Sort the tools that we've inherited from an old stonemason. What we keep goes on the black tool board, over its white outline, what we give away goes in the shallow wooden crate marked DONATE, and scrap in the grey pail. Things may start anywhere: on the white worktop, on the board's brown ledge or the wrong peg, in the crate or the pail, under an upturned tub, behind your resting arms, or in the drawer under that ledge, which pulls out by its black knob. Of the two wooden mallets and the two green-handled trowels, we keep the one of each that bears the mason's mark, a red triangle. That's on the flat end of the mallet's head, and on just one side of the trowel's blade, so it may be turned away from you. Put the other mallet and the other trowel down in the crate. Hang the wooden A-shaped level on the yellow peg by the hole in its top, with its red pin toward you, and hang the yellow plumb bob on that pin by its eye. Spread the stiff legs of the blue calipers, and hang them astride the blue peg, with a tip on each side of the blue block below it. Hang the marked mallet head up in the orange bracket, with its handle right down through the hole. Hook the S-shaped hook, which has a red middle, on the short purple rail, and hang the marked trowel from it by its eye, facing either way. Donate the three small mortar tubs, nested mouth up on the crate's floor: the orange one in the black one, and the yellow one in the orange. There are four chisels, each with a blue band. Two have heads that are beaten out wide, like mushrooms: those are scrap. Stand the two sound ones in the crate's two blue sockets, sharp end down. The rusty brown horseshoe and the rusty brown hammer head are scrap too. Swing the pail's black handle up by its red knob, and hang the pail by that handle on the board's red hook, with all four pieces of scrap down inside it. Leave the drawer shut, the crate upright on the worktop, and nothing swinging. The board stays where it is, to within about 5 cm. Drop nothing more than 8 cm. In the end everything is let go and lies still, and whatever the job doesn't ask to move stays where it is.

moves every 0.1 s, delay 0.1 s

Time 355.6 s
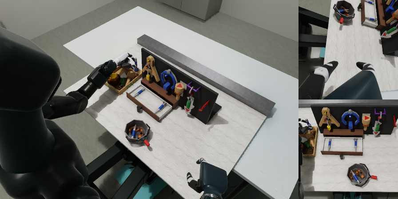C550 R539678321475577559562465571040e513624228 L480707491586551504496498600013e412695408

L499500507e509495499
L501500502
L501503499
L500506498
L500506498
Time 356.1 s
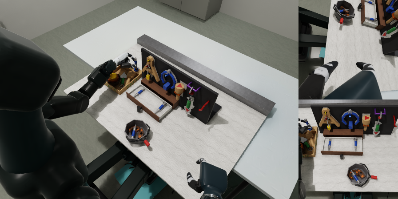C550 R539678321475577559562465571040e513624228 L479708492586550505496498600013e413694408

L500507498
L500505499
L500503499e505500497
Le505500497
hold
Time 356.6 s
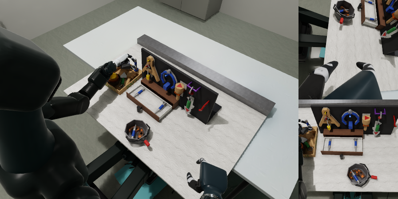C550 R539678321475577559562465571040e513624228 L479709492586551505495497600013e414695407

hold
hold
hold
L500504501
L500508500
L500509500
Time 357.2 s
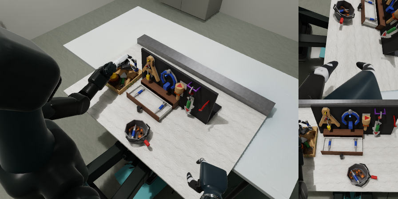C550 R539678321475577559562465571040e513624228 L479711492586551505495498600013e414695407

L500505501
L500505500
L500506501
L500507501
L500508500
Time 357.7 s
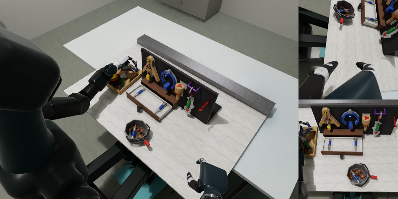C550 R539678321475577559562465571040e513624228 L480714492586551505496497600013e414695407

L500504500
hold
hold
hold
L500499500501500500535
L500499500501500500535
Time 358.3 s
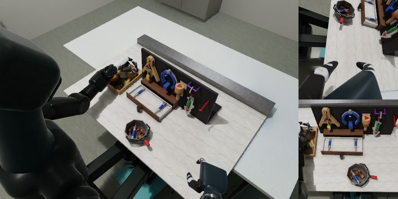C550 R539678321475577559562465571040e513624228 L480715492586551505495498600015e414695407

L500500500500500500524
L500501500500500501507
hold
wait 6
L494491499
L489481499
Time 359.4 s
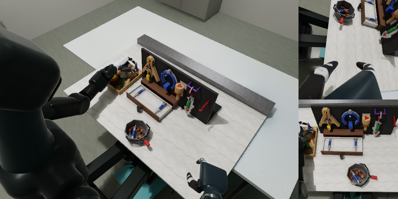C550 R539678321475577559562465571040e513624228 L479715492586551505495497600038e414695406

L485474500500500499500
L485475499
L488484501
L494494502
L498501500
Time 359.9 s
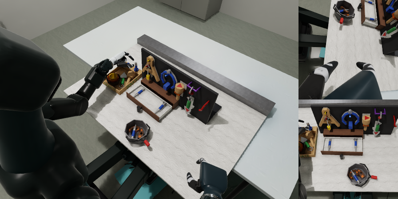C550 R539678321475577559562465571040e513624228 L475704491587550505496497600038e412697406

L498503500
L498503500
L499503500e503500498
Le504500498
hold
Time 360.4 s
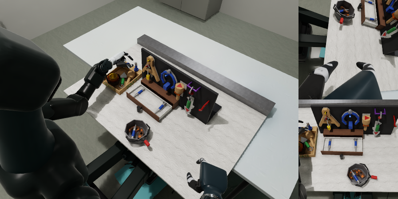C550 R539678321475577559562465571040e513624228 L474705492586551506495497600038e412697406

L503500498
L502500499
hold
hold
hold
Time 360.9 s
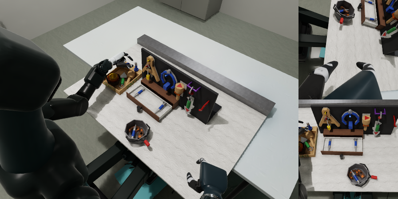C550 R539678321475577559562465571040e513624228 L474706492586551505495498600038e412697406

L497495502501499500500e499500501
L490485509504498499500e492499505
L479469519509497497500e483498512
L465453528514496496500e472497518
L454439531518495495500e461495522
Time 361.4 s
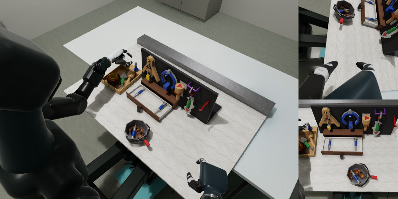C550 R539678321475577559562465571040e513624228 L471698494588547509495491600038e408696408

L448429528521495495500e452493525
L448422519524497497500e444489526
L451420507525500498500e437484525
L456422493524503500500e431478523
L463431480522506502500e427472520
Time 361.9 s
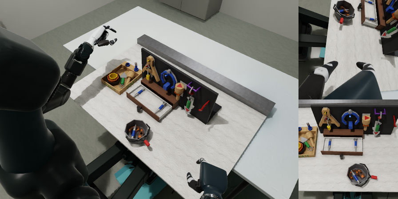C550 R539678321475577559562465571040e513624228 L451662502592531524490459591038e386690419

L471442467520509505500e425465515
L479460457516511508500e425459509
L484478451511513511500e427452503
L486496448505513513500e430447498
L485512449500512515500e436442492
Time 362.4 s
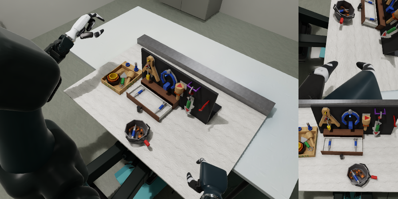C550 R539678321475577559562465571040e513624228 L442640483594531512510438578038e353673425

L482527450495510517500e443439487
L477537454491507519500e450438483
L472542458488503519500e459438480
L468543462487500518500e467440478
L465542466486498517500e474443477
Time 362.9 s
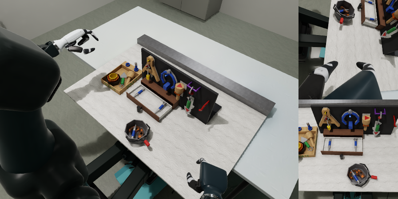C550 R539678321475577559562465571040e513624228 L433652460585553492535455582038e330646419

L463539471486496516500e481449477
L464533476488494514500e486455479
L468526481490494512500e491463482
L475519485492495509500e495473486
L484510492496497505500e497484491
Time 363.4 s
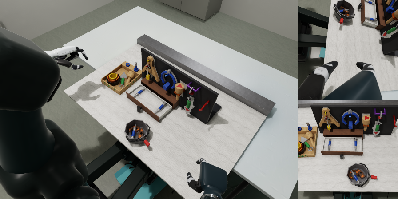C550 R539678321475577559562465571040e513624228 L419668447573567484537482591038e322626410

L492504497499498503500e499493496
L496503499
L499501499
L499502500
L499501500
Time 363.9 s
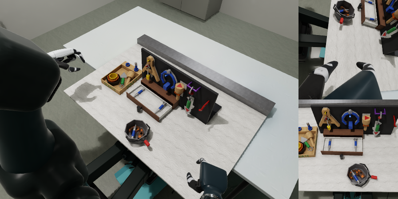C550 R539678321475577559562465571040e513624228 L416669446571569484535485592038e321622408

L498501500
hold
hold
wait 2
R497504513498493497500
R493508525496486494500
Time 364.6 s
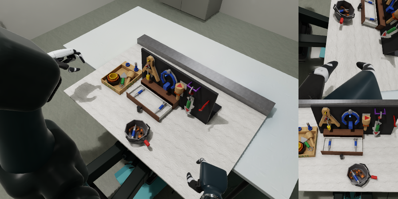C550 R539679321475577558561466571040e514625229 L415670446570569484535486593038e321622408

R489509535495482493500
R487508539495481493500
R488508541495481492500
R488508542496481491500
R487507542496481491496
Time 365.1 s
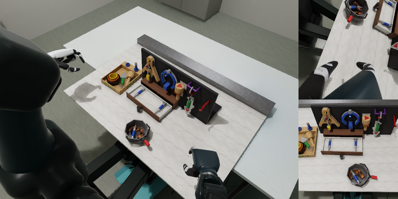C550 R535685334472586543537468587040e524629241 L415670446570569484535486593039e321622408

R486507541496481490500
R486507542496482489500
R485508543496482489500
R484508544495483489500
R484508544495483488500
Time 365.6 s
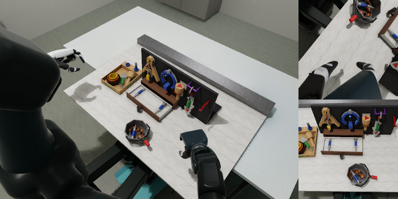C550 R531690351478594528506473596040e533632259 L415670446570569484535486593039e321622408

R487503531498488492500e508507535
R487503531498489492500e506507534
R488508533497489490500
R489509526497491493500
R486508529497490492500
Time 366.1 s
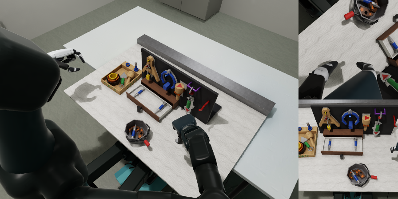C550 R526693365489598519484479596040e537634277 L415670446570569484535486593039e321622408

R489508534497490488500
R488506530497491491500
R484505532498491491495
R487507536497491488495
R489506531498492490500e492493541
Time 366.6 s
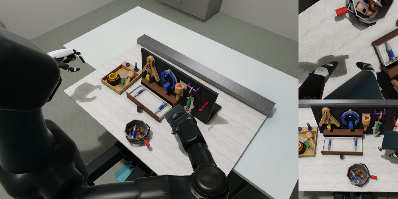C550 R523698377503599513469488594038e537635293 L415670446570569484535486593039e321622408

R485506534498492489500e489493543
R486505538499492486500
R487504535499494488500
R483507535499494489500
R486509537499495486500
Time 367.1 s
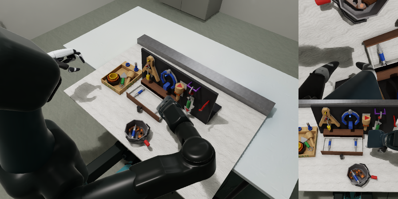C550 R518702391521597511458499591036e532634312 L415670446570569484535486593039e321622408

R485508534499495487500
R482509535499495488500
R485510538500497486500e471501546
R485509535500498487500e471502542
R483509535500499485500
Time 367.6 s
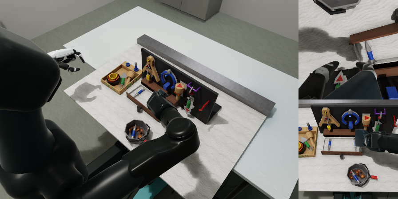C550 R515707405541591510456510589036e523636329 L415670446570569484535486593039e321622408

R485509535501500485500
R485510529500500488500
R487511524500501490500
R492511520501503489500
R493511517501503490500
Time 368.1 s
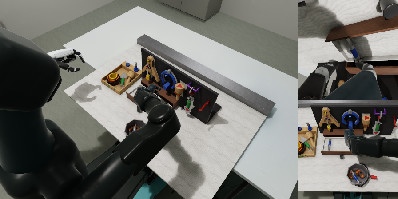C550 R513711418560579509462518591036e511640344 L415670446570569484535486593039e321622408

R492509510500501495500
R496508506
R502507504
R505507503500500498500
R504508501
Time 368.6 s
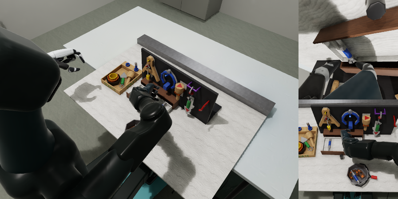C550 R513714422566575508466520592036e505644349 L415670446570569484535486593039e321622408

R502509502
R502508502
R502506502
R500504501
R499502501
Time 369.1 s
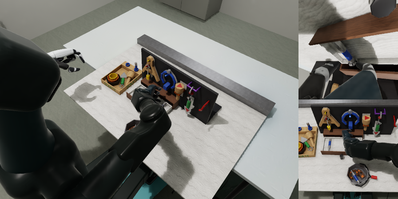C550 R515717423566574508466521592036e505646349 L415670446570569484535486593039e321622408

R498501501
R498501501
R498501501
hold
hold
hold
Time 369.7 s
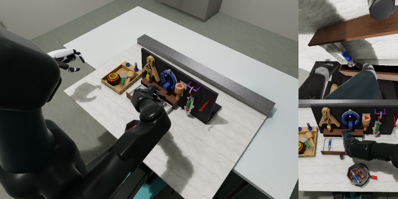C550 R514717423566574508465521591036e505647349 L415670446570569484535486593039e321622408

hold
R505506501
R510512501
R511514500
R509514499
R505510500
R504507500
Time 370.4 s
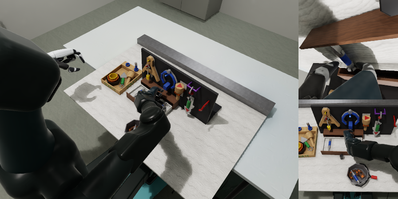C550 R518721424567574509465521591036e504650349 L415670446570569484535486593039e321622408

R502504500
hold
R500501499500501500467
R500501499500501500467
R500501499500501500490
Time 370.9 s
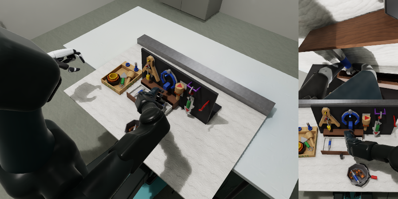C550 R519722424567574508465521591015e504651349 L415670446570569484535486593039e321622408

R500501499500500500490
R500501499500500500490
R500489500
R500477500
R500467501
R504460503
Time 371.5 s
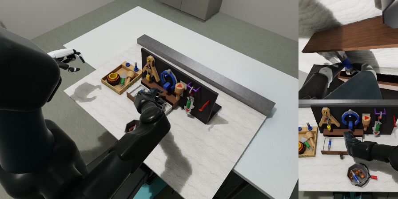C550 R517721423566575508465522591014e505649349 L415670446570569484535486593039e321622408

R506470503
R505483502
R503492500
R502496499
R502496500
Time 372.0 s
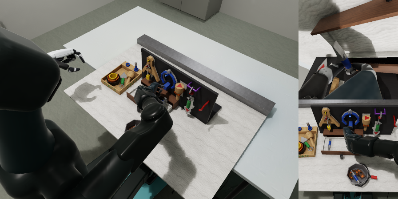C550 R518713423566574508465521591014e506644348 L415670446570569484535486593039e321622408

R502495500
R501496500
R501497501
hold
hold
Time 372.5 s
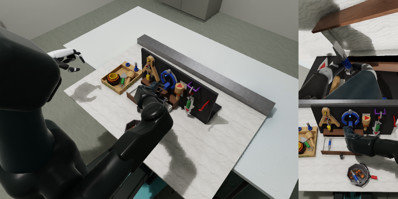C550 R518712423567574508465521591014e507643348 L415670446570569484535486593039e321622408

hold
R489496490501499506491
R479493480502498512491
R483491478503498512491
R488489476504498511491
R484489473505498512491
R482489474505497512491
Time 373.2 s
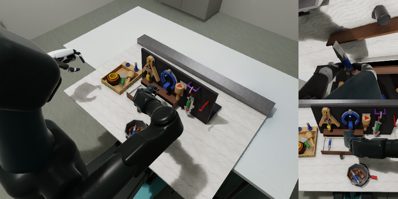C550 R508709415552584514458511590014e515639340 L415670446570569484535486593039e321622408

R483490473506497511491
R482491472508497512491e526511466
R481492472508497511491e525517466
R483497469508498511491
R481499467508499512491
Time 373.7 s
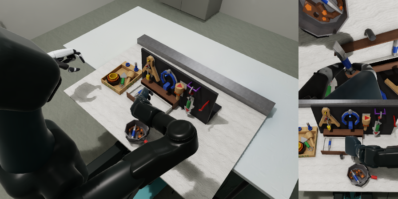C550 R497702404535589528451491587014e525640327 L415670446570569484535486593039e321622408

R482499471508499511491e517531467
R482500473509500512491e515541466
R483506471508502513491
R486511472505503511491
R490513479503503509491e502540477
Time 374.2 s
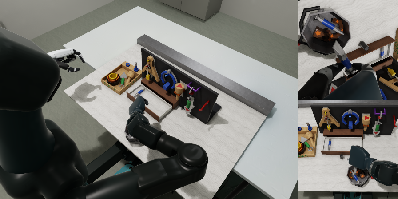C550 R488699392518588543454469583014e532653314 L415670446570569484535486593039e321622408

R492514486503504508491e499544479
R494516489501503507491
R496520491498501504491
R498514497e495527491
R499511499e494529491
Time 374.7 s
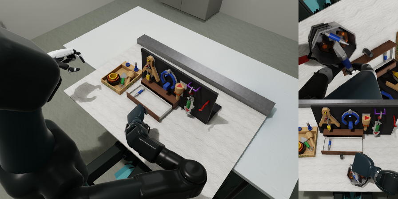C550 R486703387513588546459463583014e532666307 L415670446570569484535486593039e321622408

R499515497
R497517497
R498512499e492525493
R498511500e491528492
R497511499
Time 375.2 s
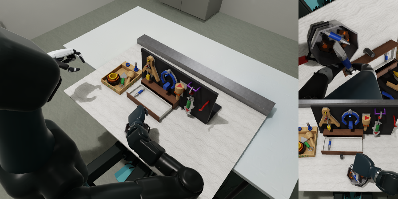C550 R486706388514587547459462583014e530674304 L415670446570569484535486593039e321622408

R497509498
R498504499
R499502500e497507498
R499502500
R498502500
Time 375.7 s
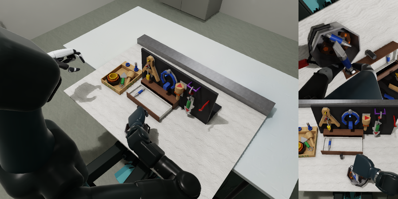C550 R486708387513588546460462583014e528678303 L415670446570569484535486593039e321622408

R498502500
hold
hold
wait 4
R501501500499499497491
R501502500498498495491
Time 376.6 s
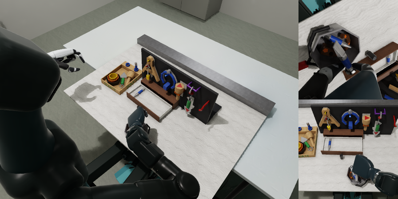C550 R486709387513588545460463584014e528680303 L415670446570569484535486593039e321622408

R500501502498496493491
R500499503498496492491e497500508
R501499503498496492491e497501508
R499500503498496494491
R499502502498496493491
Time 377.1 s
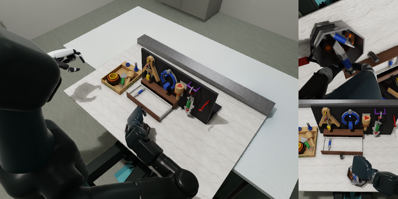C550 R486711387521588542451472583014e527679305 L415670446570569484535486593039e321622408

R500501502498497492491
R499501502498496492491
R499501503498496493491
R500500503498496493491
R500500503498496492491
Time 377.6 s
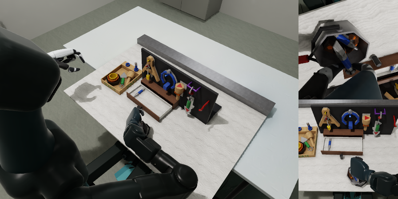C550 R486713387529587540444482581014e527678309 L415670446570569484535486593039e321622408

R499504502499497495491
R499506502
R499508500
R498508500
R497510499
